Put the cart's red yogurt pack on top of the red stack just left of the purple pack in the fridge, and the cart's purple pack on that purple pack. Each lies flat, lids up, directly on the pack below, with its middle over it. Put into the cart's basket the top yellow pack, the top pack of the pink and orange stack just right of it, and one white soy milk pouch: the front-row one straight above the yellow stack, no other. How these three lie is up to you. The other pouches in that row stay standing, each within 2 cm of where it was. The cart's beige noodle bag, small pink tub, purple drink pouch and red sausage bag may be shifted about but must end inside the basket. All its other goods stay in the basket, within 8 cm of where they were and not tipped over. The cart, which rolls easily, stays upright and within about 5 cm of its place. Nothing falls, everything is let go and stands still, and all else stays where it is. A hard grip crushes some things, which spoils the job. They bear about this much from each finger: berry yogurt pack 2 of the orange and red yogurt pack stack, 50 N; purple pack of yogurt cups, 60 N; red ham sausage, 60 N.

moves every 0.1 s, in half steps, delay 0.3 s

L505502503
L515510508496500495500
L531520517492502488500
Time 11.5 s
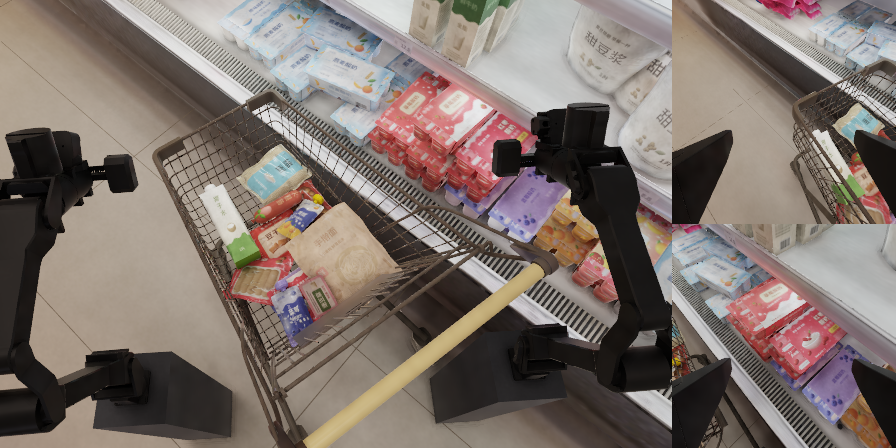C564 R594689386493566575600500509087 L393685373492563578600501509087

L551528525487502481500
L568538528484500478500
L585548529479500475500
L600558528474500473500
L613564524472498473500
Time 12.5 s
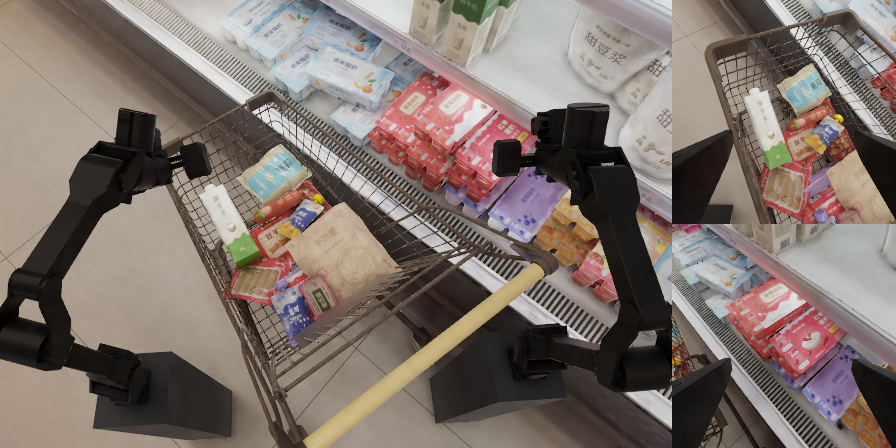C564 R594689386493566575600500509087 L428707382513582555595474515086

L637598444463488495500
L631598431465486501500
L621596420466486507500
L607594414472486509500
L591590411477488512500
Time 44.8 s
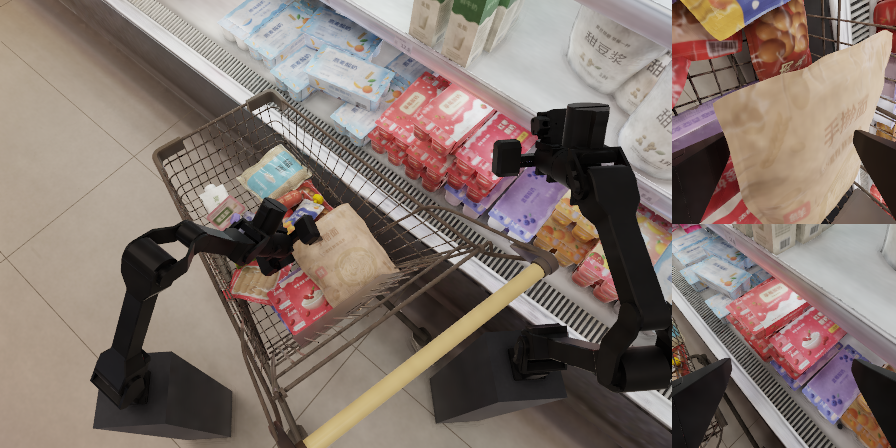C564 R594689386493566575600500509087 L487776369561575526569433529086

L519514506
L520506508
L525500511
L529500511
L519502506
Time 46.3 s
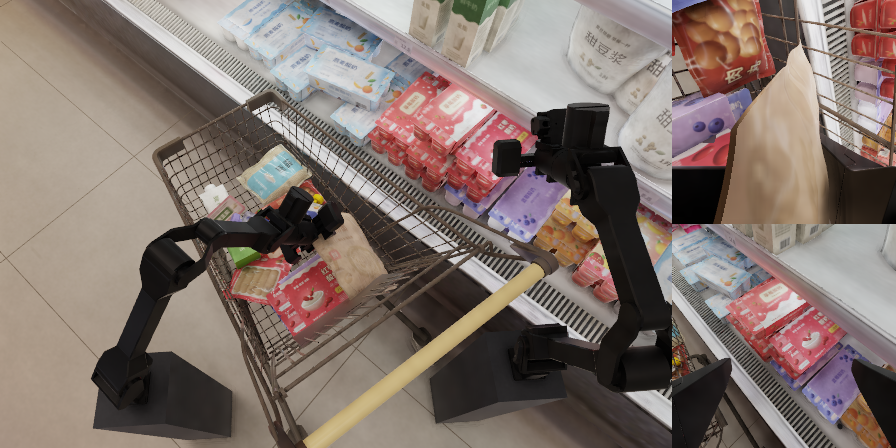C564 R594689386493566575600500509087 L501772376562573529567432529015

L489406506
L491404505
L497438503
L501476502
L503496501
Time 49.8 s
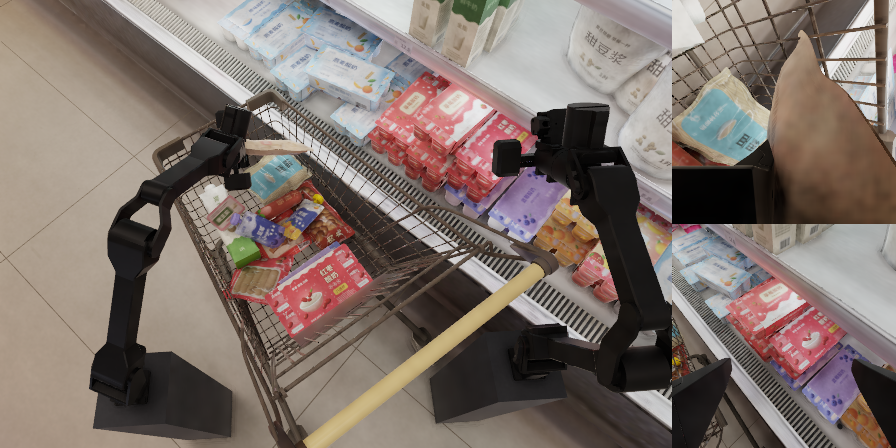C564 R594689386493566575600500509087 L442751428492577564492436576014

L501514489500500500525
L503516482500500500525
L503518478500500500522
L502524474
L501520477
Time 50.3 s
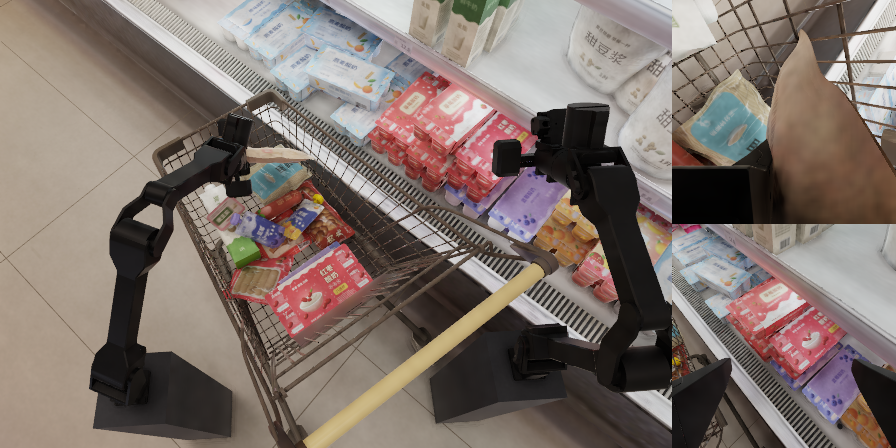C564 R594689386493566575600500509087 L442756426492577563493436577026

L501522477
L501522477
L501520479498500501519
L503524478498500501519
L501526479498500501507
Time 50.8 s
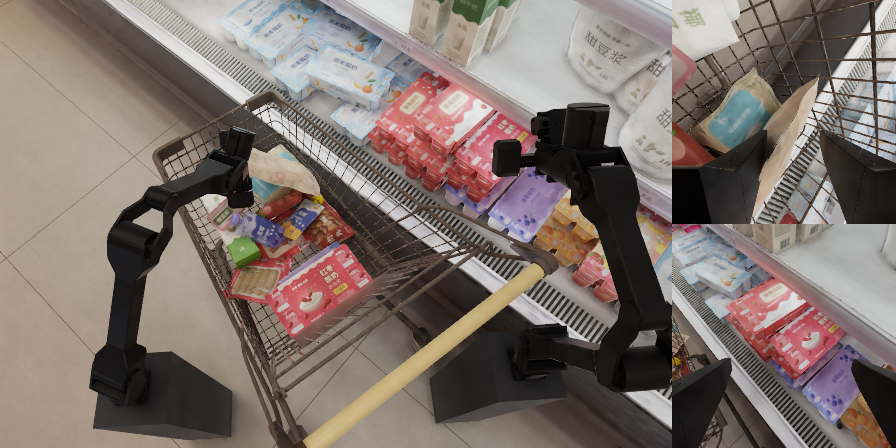C564 R594689386493566575600500509087 L443760420493577564493436576037

L501528477
L501526477
L503526478
L502524480
L501524479500500500507
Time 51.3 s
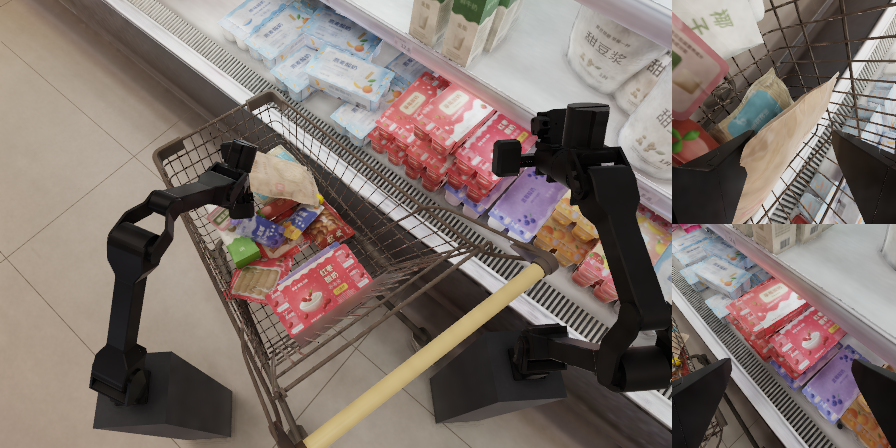C564 R594689386493566575600500509087 L443765415492577563493436577055

L502524474500500500507
L502524474
L502524474
L500522475
L502522474
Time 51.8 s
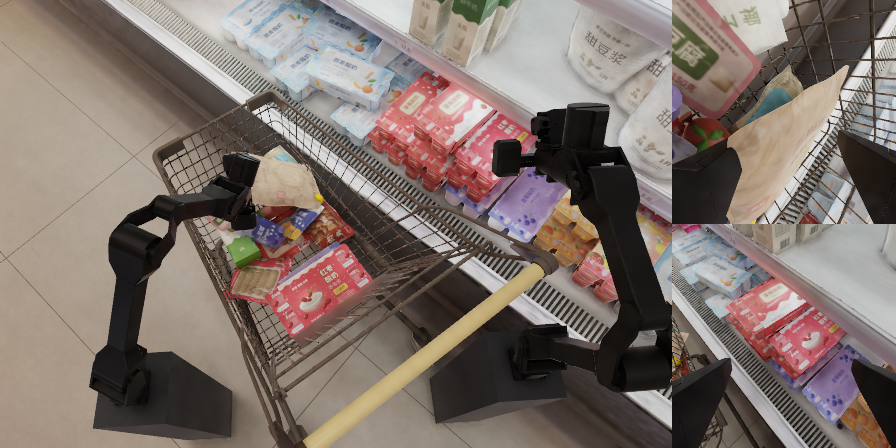C564 R594689386493566575600500509087 L444770410493576564493436576063

L500518481
L501480470
L501442458
L502416468498500501460
L500410487498500501460
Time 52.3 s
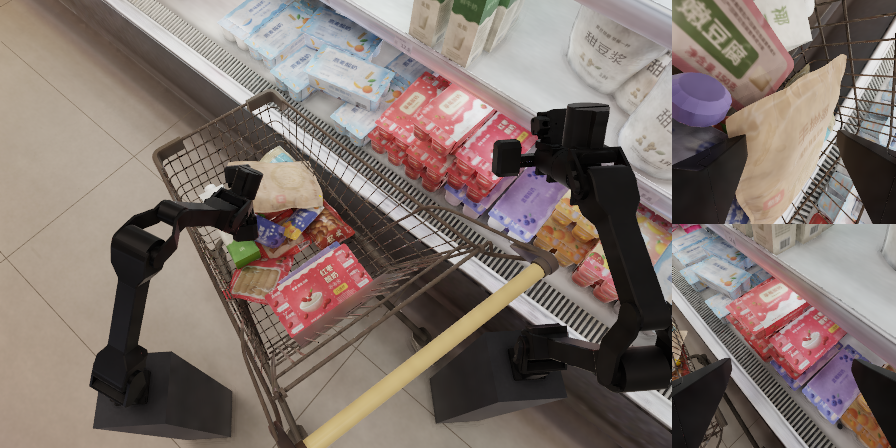C564 R594689386493566575600500509087 L445773404493576564493436576062

L497446497498498501460
L499484498498500501475
L497508497
L497508497
L499506498
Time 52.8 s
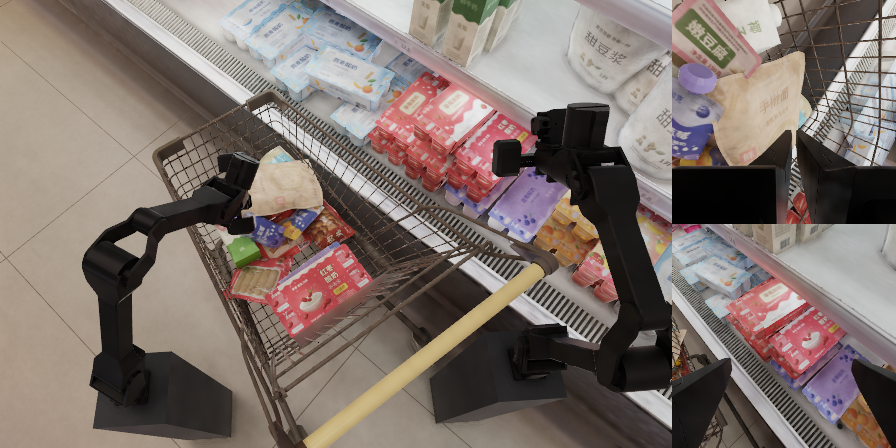C564 R594689386493566575600500509087 L446755401493576565492435576002

L497506499
L499506496
hold
hold
hold
hold
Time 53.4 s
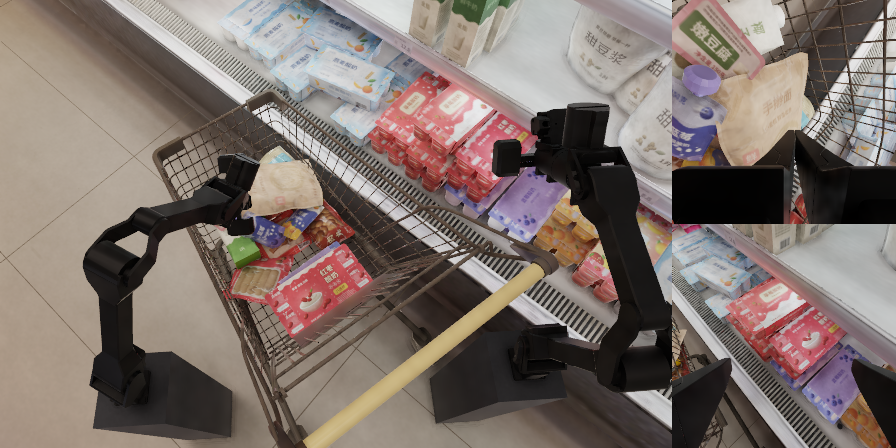C564 R594689386493566575600500509087 L445756400493577564492436576000

R493498498500498500500
R471492495502490499500
R442480490503480497500
R415470480505468496500
R392462466507460496500
R379458452507454496500
R369452434509446495500
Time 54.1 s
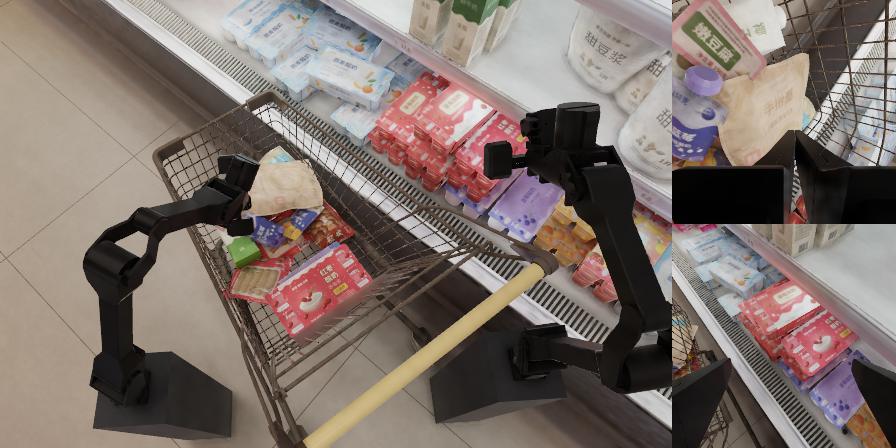C564 R586686385486566574598499519087 L445756400492577564492436576000

R366448414511442496500
R369446398511440496500
R378446380512438498500
R394448369512438498500
R411450363512438498500
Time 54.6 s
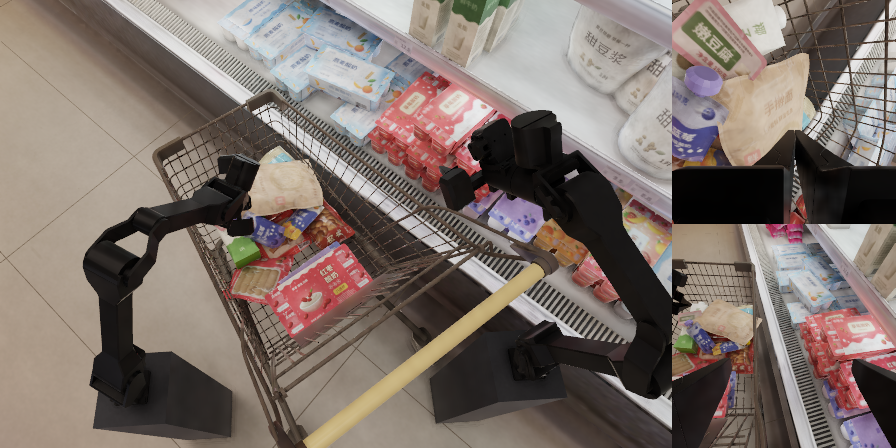C564 R555675369457561566580493559087 L445756400492577564492436576000

R431452363511440501500
R450456367511444503500
R466458377509450503500
R479466391508456504500
R490472413507466502500
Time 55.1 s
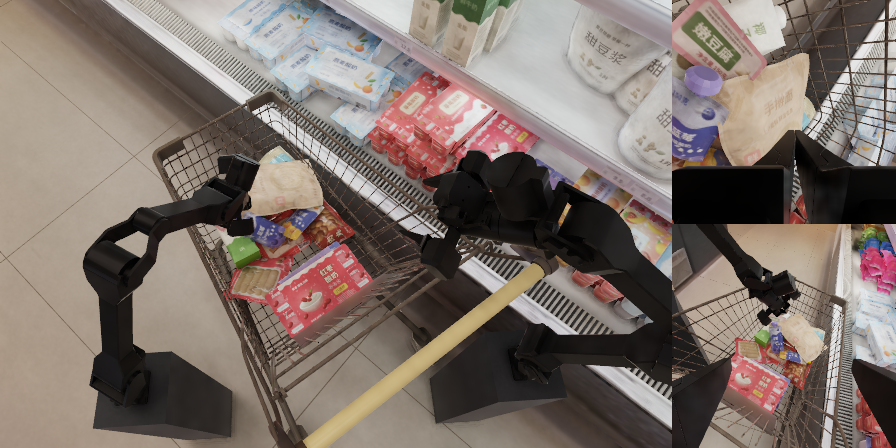C564 R532663337428556541539485591087 L445756400492577564492436576000

R495480434505474503500
R499486460503484501500
R501494485503494501500
R501496497
hold
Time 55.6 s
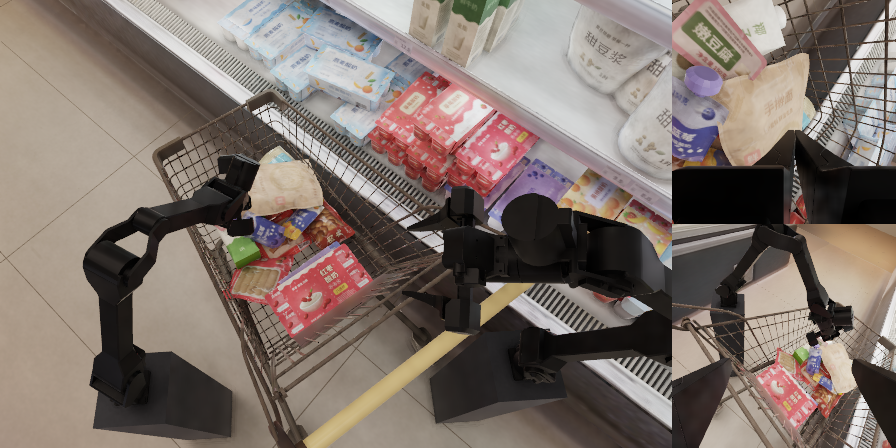C564 R527656314417553519509480598087 L445756400492577564492436576000

hold
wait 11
R504514480501490491500
R519550437510468472500
R544584391520442453500
R569600376530424444500
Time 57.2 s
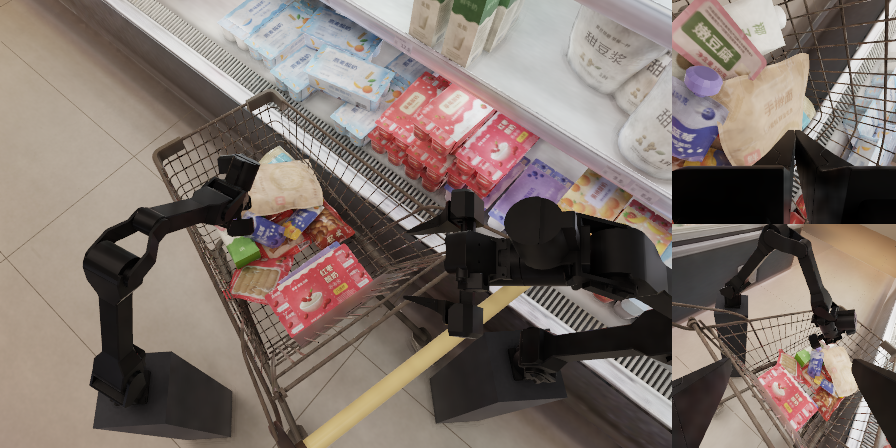C564 R527656313417553517507479597087 L445756400492577564492436576000

R581586395529426448500
R565556434520448466500
R532522475510478486500
R507504496
hold
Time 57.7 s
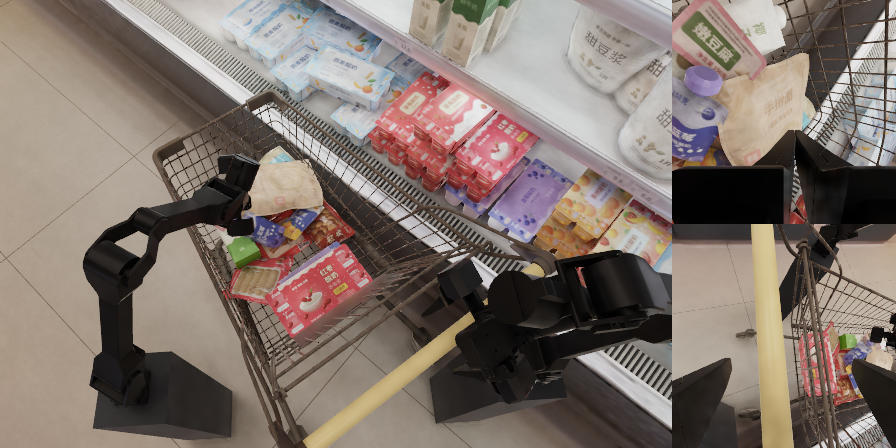C564 R541674289441580492449470580087 L445756400492577564492436576000

hold
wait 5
L503502501499504503500
L508506499496510506500
L510508499492516509500
L515510499491520511500
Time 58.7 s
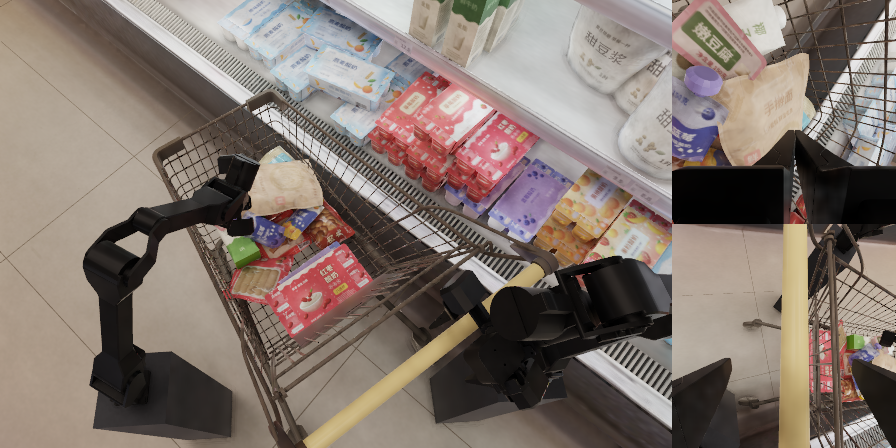C564 R543676287444583492443469576087 L445756400493577564493436576000

L516512499492524513500
L522514497490530516500
L525516494489534518500
L527518493488538521500
L527518493488542521500
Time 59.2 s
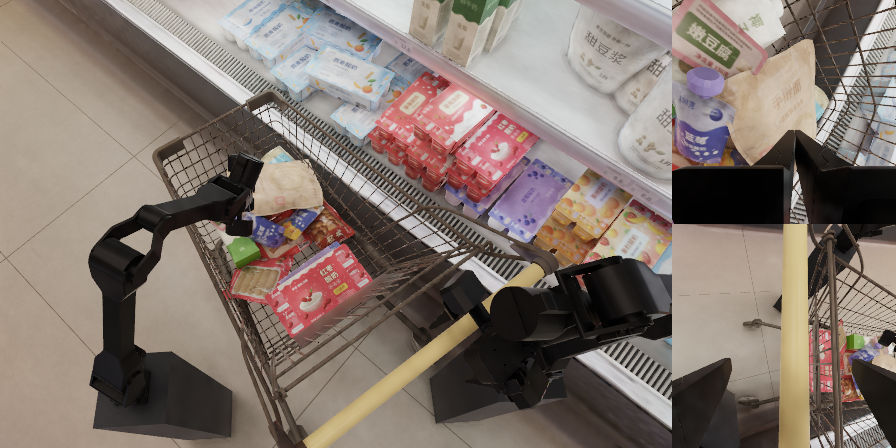C564 R543676287444583492443469576087 L449758400496580559511441580000

L528520491486544521500
L532520489486548521500
L532520489486550521500
L532522487487554519500
L531522486487556519500
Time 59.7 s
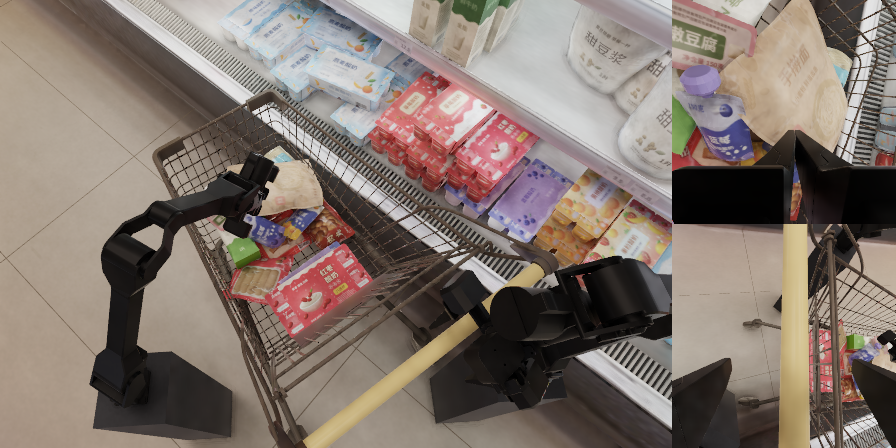C564 R543676287444583492443469576087 L455763398501586551548455575000

L534522482487558519500
L534520480487558517500
L531520479487560517500
L531518479488560515500
L530520477489560512500
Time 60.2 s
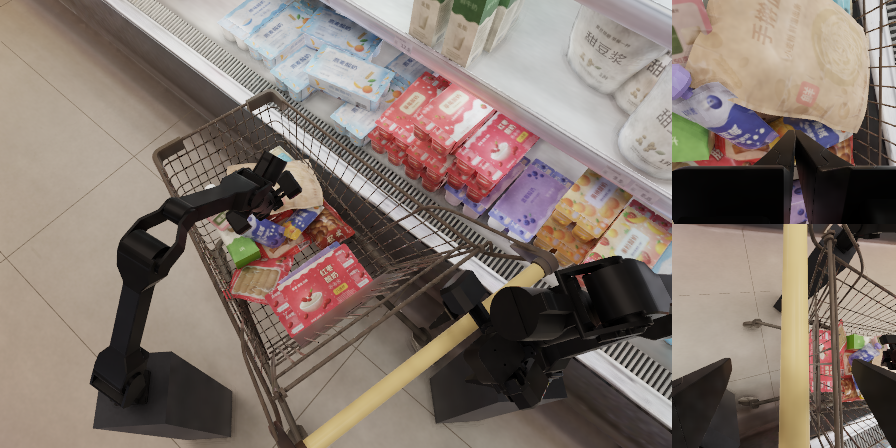C564 R543676287444583492443469576087 L463768394508592537584473547000

L532518477489560510500
L530518475488560508500
L528514476490558508500
L525514475491556505500
L525514475492554503500
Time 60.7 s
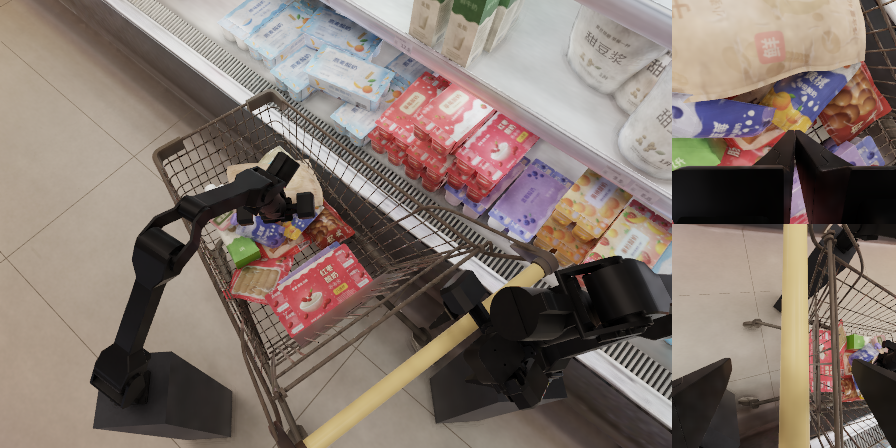C564 R543676287444583492443469576087 L471773389514597521599486500000

L524512477492552501500
L522512478494550500500
L520508479494546500500
L518508477496542499500
L515508480495538497500
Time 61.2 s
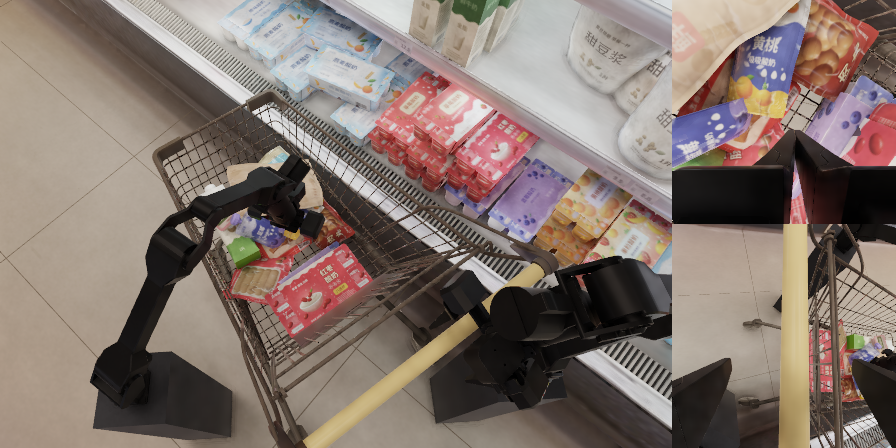C564 R543676287444583492443469576087 L477776383518598505588486455000

L513508483495534497500
L512504485495528497500
L510504486497524497500
L508502491499520496500
L504502492497514499500
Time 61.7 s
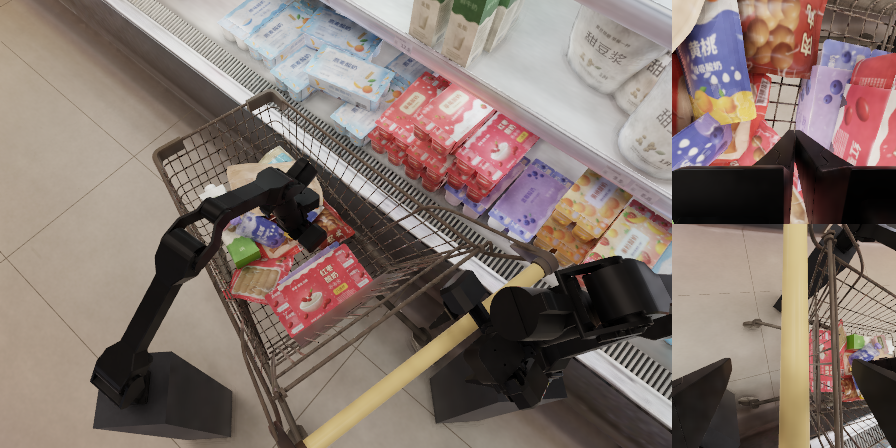C564 R543676287444583492443469576087 L481778378520598493568482429000

L503500495497508499500
L501502497
hold
hold
hold
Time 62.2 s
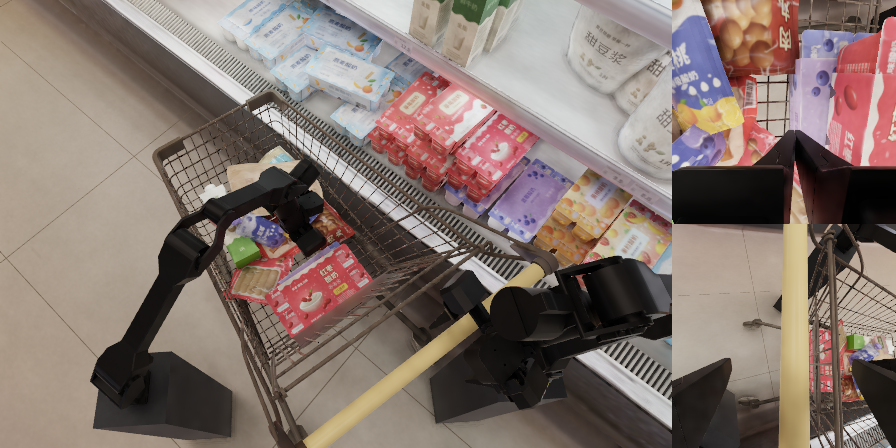C564 R543676287444583492443469576087 L482779376521597489558478421000

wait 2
R496506499500500500492 L500510500
R493510498498500501492 L503524497
R491512497498500501495 L503532497
R491512497 L504530499
R491512497 L503530497
R491512497 L503530497
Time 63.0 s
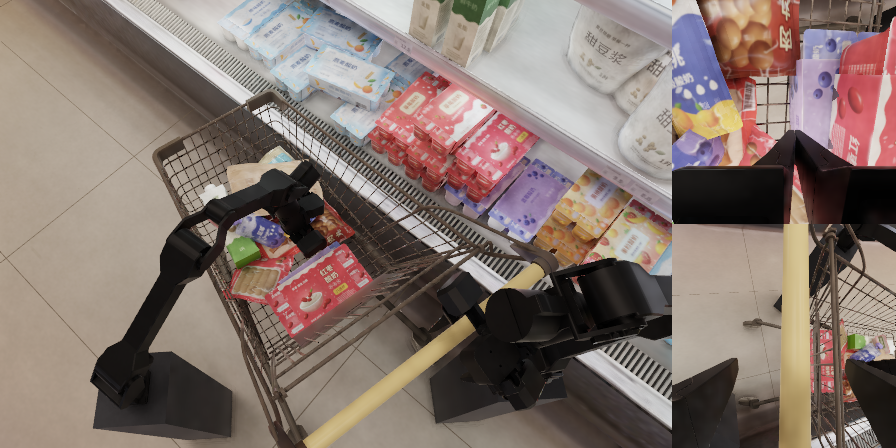C564 R542677287444583492443470577077 L483782376521597489558478421000

R491512497 L503530497
R492510496 L504526499
R492512496500500500492 L504526499
R491514497500500500492 L503528497
R489514497498500501495 L503530497
